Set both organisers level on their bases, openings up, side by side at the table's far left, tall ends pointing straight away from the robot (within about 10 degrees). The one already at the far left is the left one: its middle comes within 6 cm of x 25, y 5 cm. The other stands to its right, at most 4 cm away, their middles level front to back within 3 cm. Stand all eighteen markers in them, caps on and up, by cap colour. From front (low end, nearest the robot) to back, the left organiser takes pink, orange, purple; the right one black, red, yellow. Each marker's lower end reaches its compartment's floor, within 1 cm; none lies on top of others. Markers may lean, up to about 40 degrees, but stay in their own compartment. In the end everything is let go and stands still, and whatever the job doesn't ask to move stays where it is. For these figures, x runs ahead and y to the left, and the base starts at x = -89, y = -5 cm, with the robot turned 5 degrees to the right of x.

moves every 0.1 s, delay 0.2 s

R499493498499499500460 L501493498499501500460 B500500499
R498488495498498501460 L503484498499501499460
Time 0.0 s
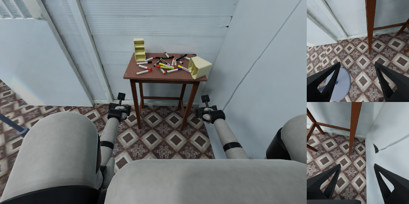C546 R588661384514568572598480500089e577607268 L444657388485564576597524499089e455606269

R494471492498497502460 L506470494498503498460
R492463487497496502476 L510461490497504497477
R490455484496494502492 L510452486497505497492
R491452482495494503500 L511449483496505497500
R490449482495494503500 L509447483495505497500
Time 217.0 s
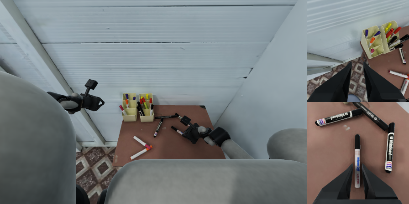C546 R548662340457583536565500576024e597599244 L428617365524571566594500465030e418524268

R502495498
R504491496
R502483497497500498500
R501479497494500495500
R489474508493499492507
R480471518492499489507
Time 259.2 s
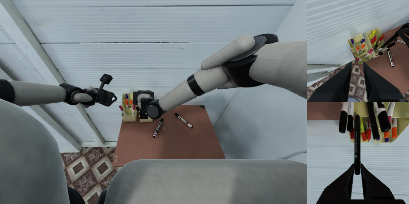C546 R490610374503548588400501503018e552529307 L447611368530571564590500457029e422520272

R501502499
hold
hold
R501502493
R501503487
R500510485
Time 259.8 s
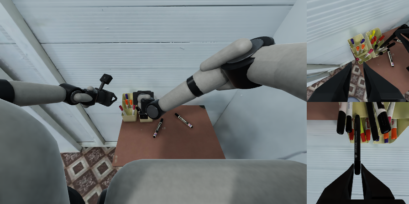C546 R490611374502548588400501501018e551531307 L447611368530571564590500457029e422520272

R501516487
R501527497
R500532507
R500523509
R498523503e502525500
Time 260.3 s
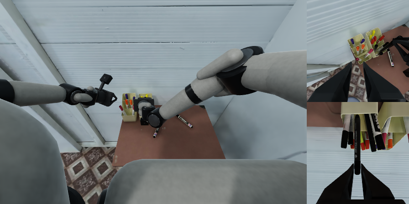C546 R490621372502547588400501502018e551537308 L447611368530571564590500457029e422520272

R496526502e501529499
R500525501
R502516500
R497506498500499500514
R496501498500499500508
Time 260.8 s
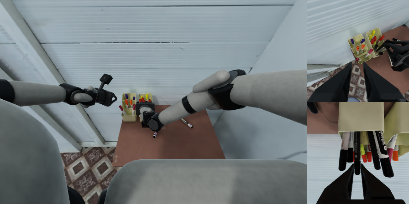C546 R491632374503548588400501502018e550547307 L447611368530571564590500457029e422520272

R498500499500499500506
hold
hold
hold
R500495500
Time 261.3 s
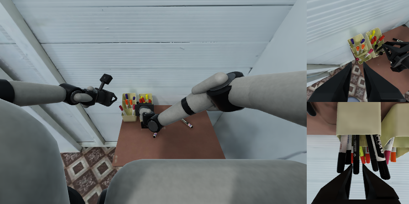C546 R490632373501548588400501501026e550548307 L447611368530571564590500457029e422520272

R500491500
R500484501499503502500
R500480501498506503500
R504480503498511505500
R507483502498514507500e506497501
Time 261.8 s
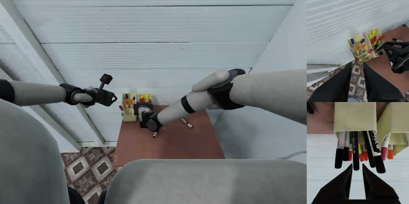C546 R488627373503549587400498504026e550546308 L447611368530571564590500457029e422520272

R509488500497517509500e506502501
R511492500496518510500
R513498497495518510500
R514498497496518510500
R517500497496518510505
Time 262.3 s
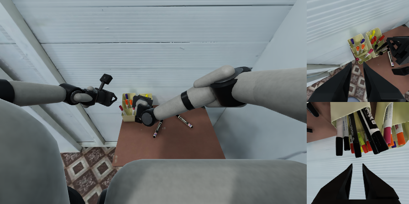C546 R492622374518555582407483532026e551546308 L447611368530571564590500457029e422520272

R518501497495518510505
R520503497495518509500
R521504497496518510500
R522506496495518510500
R523507496495518510500
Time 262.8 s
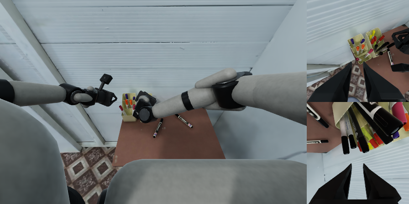C546 R499622375530563572422472556030e553549308 L447611368530571564590500457029e422520272

R524507496495518510500
R524509495495517510500
R526510495495518510500
R526511495495518510500
R526511495495518510500
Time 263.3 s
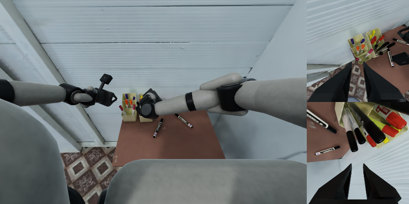C546 R512625374537574556451464580030e558553308 L447611368530571564590500457029e422520272

R525512495495518510500
R525513495495518510500
R525513495495517510500
R525513495496517510500
R525513496497517510500
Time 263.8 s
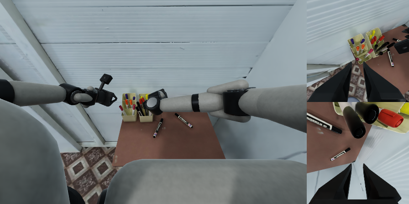C546 R523631374538583540481465592030e563558307 L447611368530571564590500457029e422520272

R523514495496517510500
R522514495496517510500
R521514496496518510500
R520514496496518510500
R519515496496517510500
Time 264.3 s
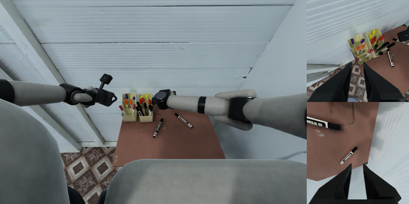C546 R534637373532592524515470594030e569565304 L447611368530571564590500457029e422520272

R519515495496517510500
R518516495496518509500
R516515496496518509500
R513515496495517510500
R509513496496517510500
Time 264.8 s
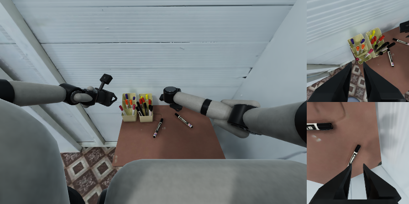C546 R544644373521597510547481586030e571572302 L447611368530571564590500457029e422520272

R505513496496517510500
R503513496496515509500
R501508496497510506500
R499506496498507504500
R498506498499506504500
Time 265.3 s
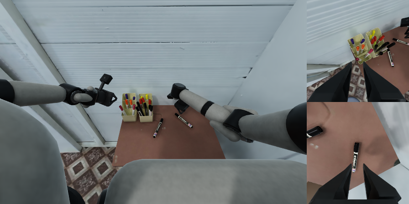C546 R548650372507600501570494571030e569577300 L447611368530571564590500457029e422520272

R499507498499506504500
R500507498498505503500
R499506498498503502500
R498505499499502502500
R497503500
